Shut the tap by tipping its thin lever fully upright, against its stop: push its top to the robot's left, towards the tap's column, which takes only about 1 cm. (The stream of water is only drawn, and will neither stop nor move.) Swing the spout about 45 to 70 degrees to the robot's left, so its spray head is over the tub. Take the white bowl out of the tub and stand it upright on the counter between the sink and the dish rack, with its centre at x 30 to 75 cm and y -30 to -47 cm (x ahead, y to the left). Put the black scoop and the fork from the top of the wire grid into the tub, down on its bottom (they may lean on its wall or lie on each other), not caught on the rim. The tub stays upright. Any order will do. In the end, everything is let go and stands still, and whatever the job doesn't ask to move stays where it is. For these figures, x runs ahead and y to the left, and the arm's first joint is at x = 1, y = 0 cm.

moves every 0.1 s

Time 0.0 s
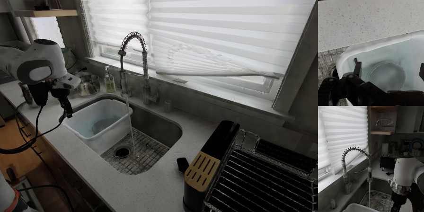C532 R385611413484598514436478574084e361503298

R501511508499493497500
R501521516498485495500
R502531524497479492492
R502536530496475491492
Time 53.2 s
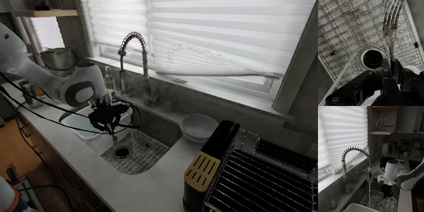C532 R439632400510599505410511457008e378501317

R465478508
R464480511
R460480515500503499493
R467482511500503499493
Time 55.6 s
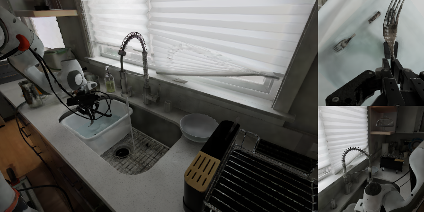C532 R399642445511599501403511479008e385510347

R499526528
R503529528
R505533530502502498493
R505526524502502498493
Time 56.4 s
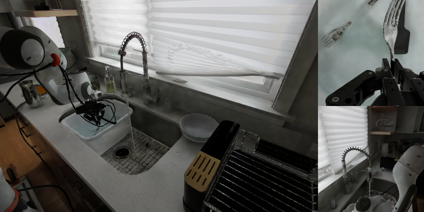C532 R400663456510599501403510480008e392523365

R508528524
R509530525
R510533526501502498493
R511534526501502498493
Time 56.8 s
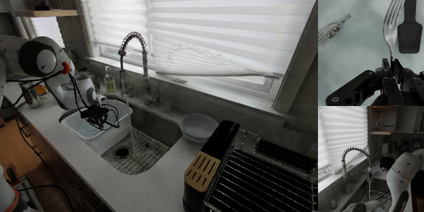C532 R402673460510600501402510481008e394531372

R510532524501502498493
R510526522502501497493
R508518519502501497493
R507512517502501497493
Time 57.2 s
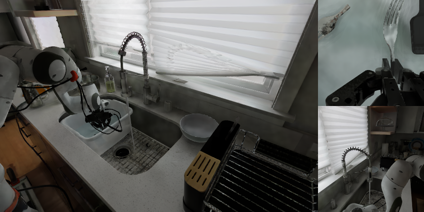C532 R404683464510600500402510481008e396539378

R506507516502501497493
R506504514502501497493
R506503513502501497493
R506503511502501497493
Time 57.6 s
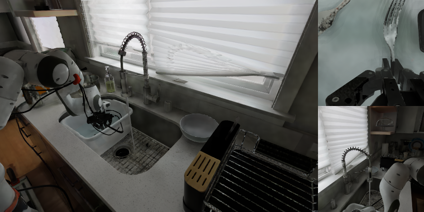C532 R404687466510600501402510481008e396543380

R505500510502501497493
R505500510501501497493
R505501510501501497493
R505499509501501497493
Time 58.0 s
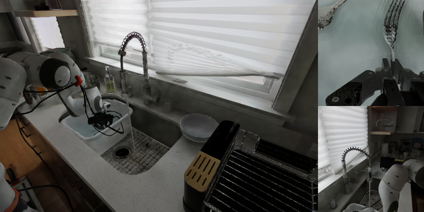C532 R405689467510600501402510481008e396545381

R505497507501501497493
R504496506501501498493
R504496505
R504496505
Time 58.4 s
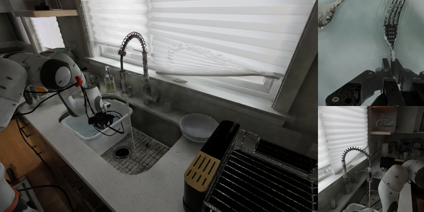C532 R405689468510599501402510481008e396545381

R503496505
R503496504
R502496502501501498520
R501496501500501498520
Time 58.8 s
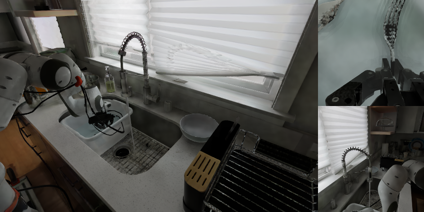C532 R406688469511599502402512482013e396546381

R500497500500500499519
R500497499500500500510
R500498498
R501498498
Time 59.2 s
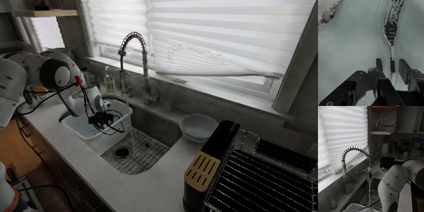C532 R406688470512599502402512482027e395545382

R500498498
R500498498
R500498498
R500498498
R500498498
R500498498
R500499497
R500499497
R499500497
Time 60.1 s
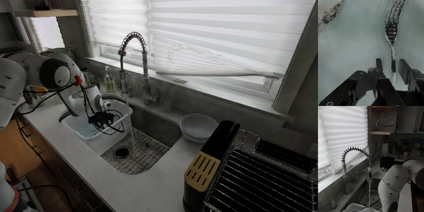C532 R406688470512599502402512483027e395545381

R499500497
R499500498
hold
hold
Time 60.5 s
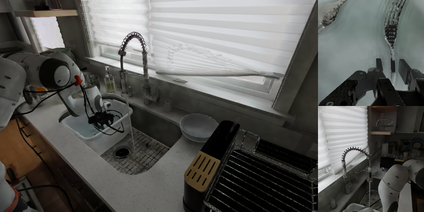C532 R406688469512599502402512483027e395544381

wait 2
R497477498
R494455496
R495437485503502503500
R496427473506504507500
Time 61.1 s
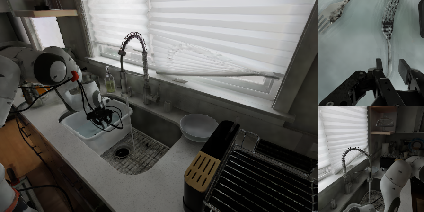C532 R405677469511599504402511484027e395538376

R500427458508506510495
R503431449511506511495
R507436445512507512495
R508439442513507512500
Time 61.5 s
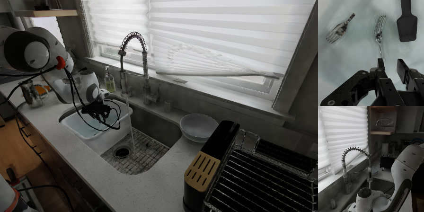C532 R406657457499599513400500492022e397520359

R511441442515508512500
R514445446515508511500
R514458458512506506500
R516462462511506505495
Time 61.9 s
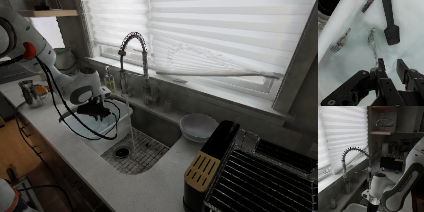C532 R409643442487596525401486499020e391508341

R512471474510505503495
R515464470512506506500
R522455465514507509500
R530445461516508512500
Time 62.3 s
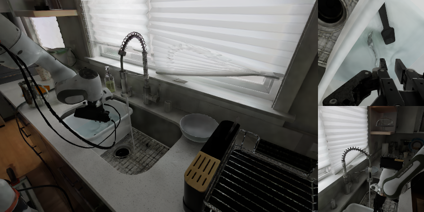C532 R413636431480591536403477505016e380504332

R539438463514507509500
R544436466512505505500
R547438473508503502495
R549440479506501500495
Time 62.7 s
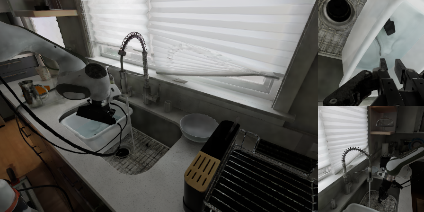C532 R426620419477586545405469509013e368502323

R554444485504499500494
R560445490503498499500
R565447497
R569448502
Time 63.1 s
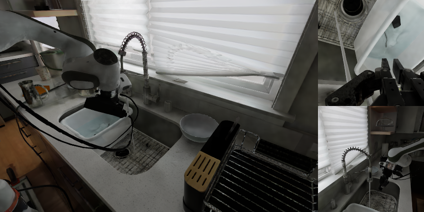C532 R442605413478585547405471508009e367502320

R571451510501499501494
R573453516500500502494
R575456523500500502493
R576458528
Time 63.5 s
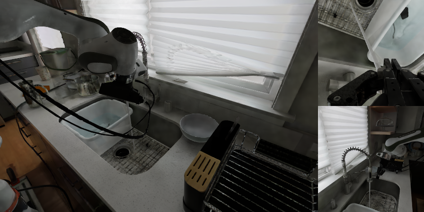C532 R459591414479586547404472508002e375502322

R555471534
R533483538
R508494535
R490497532
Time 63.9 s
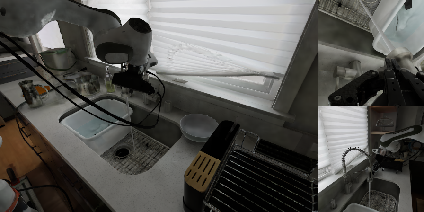C532 R465586422476585547405470507001e384503324

R478497530500505501500
R472495529500512499500
R477495523501513498500
R471494525502516498500
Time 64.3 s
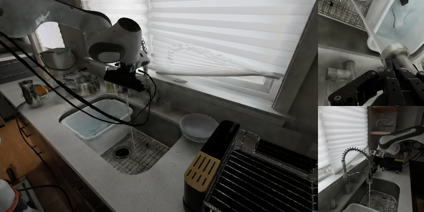C532 R457587428479586547406469515001e380502325

R466493528503518499500
R470493526503516499500
R469493529503517499500
R469493532503519499500
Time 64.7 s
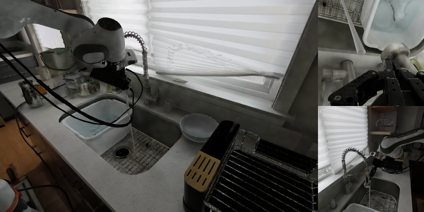C532 R448587435488586549409471529001e372502323

R474493530503517500500
R473493535504517500500
R473493539504518500500
R478493537504516500500
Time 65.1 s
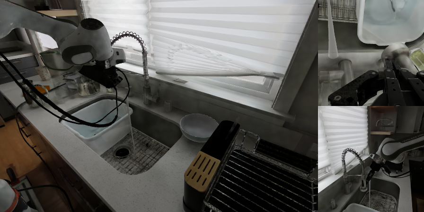C532 R440587443497586550415471543001e367502323

R478493541504516500500
R482492540503515500500
R485492540502514500500
R490492533502510500500
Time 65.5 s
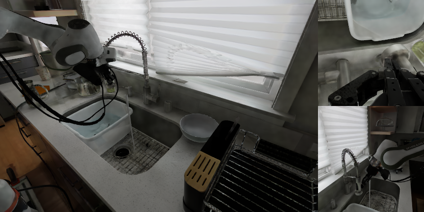C532 R433587450505586550421472555001e365502324

R494493532503509501500
R500492532503509501500
R502491532504508501500
R502490533504507501500
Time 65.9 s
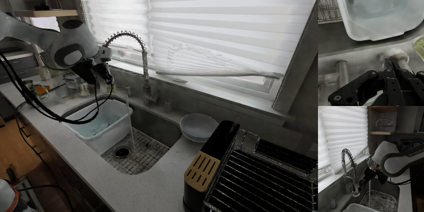C532 R430588454509587549426473562001e365503326

R503489532504506501500
R504488530504505501500
R504488530505505501500
R504487529505505501500
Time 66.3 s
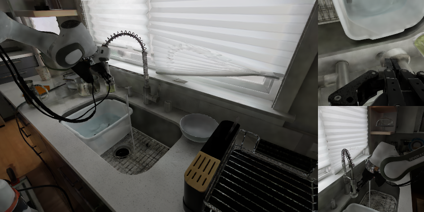C532 R429589457512587548429473565001e366503327

R504487529505505501500
R504487526505503501500
R505486524505502501500
R506486522505501502500
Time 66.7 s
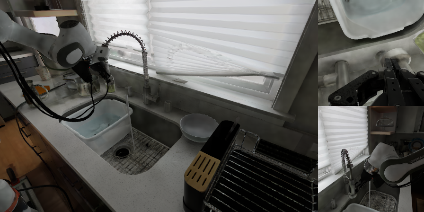C532 R428589459513587548431473567001e367503328

R506486520505501501500
R506486520505501501500
R506486519505500501500
R505488517504500501500
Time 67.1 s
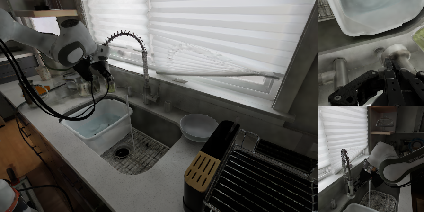C532 R429587462513586550432472567001e369503329

R504492513503500501500
R501496508
R500499503
hold
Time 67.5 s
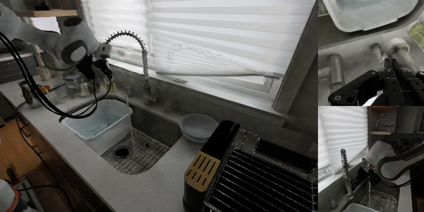C532 R430585465512585552432469566001e372503330

R500501497
R500501497
R500501497
R500501497
R500501497
R500501497
R500501497
R500501497
R500501497
R500501497
R500501497
R500501497
R500500497
hold
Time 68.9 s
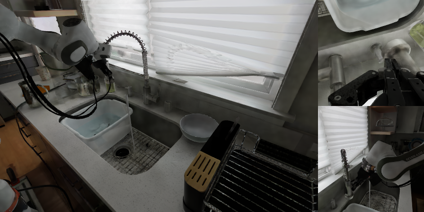C532 R430585464513585551432470567001e371503330

hold
hold
hold
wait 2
R508501487
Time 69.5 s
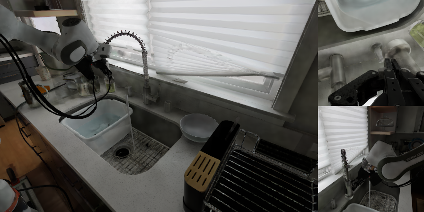C532 R430585464513585551432470567001e371503329

R515502475
R519502466500498501500
R523503466500494500500
R525504470500491500500
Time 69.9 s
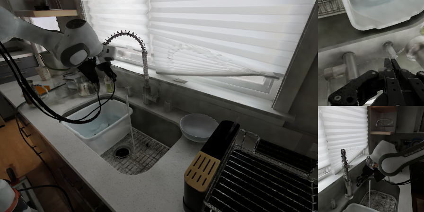C532 R439586455514585551432471567001e369503327

R526506475500489500500
R529509482500488500500
R532511487500487500500
R531513493500487501500
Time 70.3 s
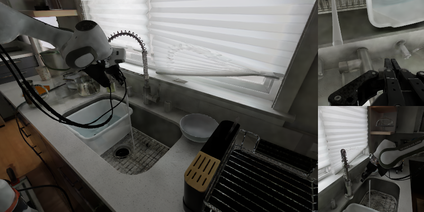C532 R451588446513585551426474562001e371502326

R534515503500486502500
R537514512501486502500
R538514517501486502500
R542515521501488502500
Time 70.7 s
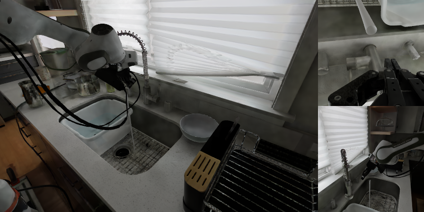C532 R462591445509585552420475555001e381503328

R545516523501491502500
R545516523500493502500
R546517525500494502500
R546517526500494503500
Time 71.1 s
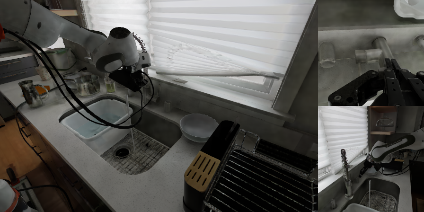C532 R475594449508585552418475552001e394506332

R545517527500495503500
R546518528500495503500
R545519529500496503500
R542519529500496503500
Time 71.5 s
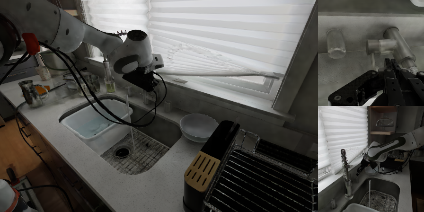C532 R488597454507585553417475550001e406511336

R530517526500497503500
R525516524500497503500
R521514522499498502500
R519513520499498502500
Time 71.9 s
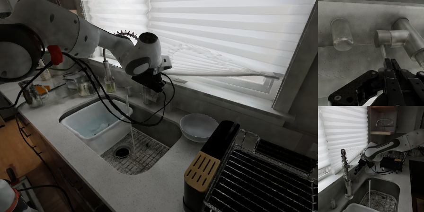C532 R496599458506584554417474549001e414517339

R517513518499498502500
R514513516499498502500
R512514515498498502500
R511514514498498502500
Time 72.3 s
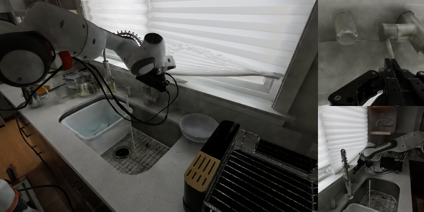C532 R500599460505584554417474549001e417520341

R510513513498498502500
R509513512498498502500
R508513511
R506513510
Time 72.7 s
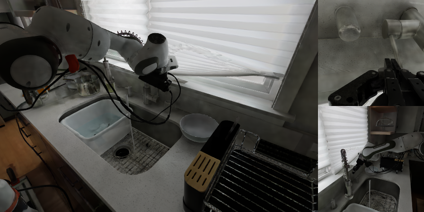C532 R503600462505584554417474549001e420522342

R503513509
R501512508
R500512507
R500512506
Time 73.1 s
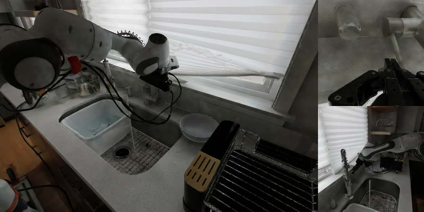C532 R503600463505584554417473548001e420523343

R500512505
R500511505
R501507504
R501503502
